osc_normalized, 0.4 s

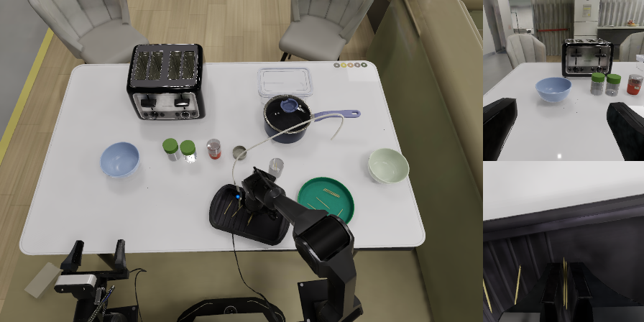R 310 -110 16, -1 0 -100, -49 -87 0, 3. L 186 296 185, 100 -1 -7, -1 -100 -5, 82. Camera 5 -46 975, 45 -3 -89, -6 -100 1

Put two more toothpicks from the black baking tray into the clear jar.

[0.021, -0.046, 0.204, 0.115, -0.276, 0.277, 1.00, 0.000, 0.000, 0.000, 0.000, 0.000, 0.000, -1.00]
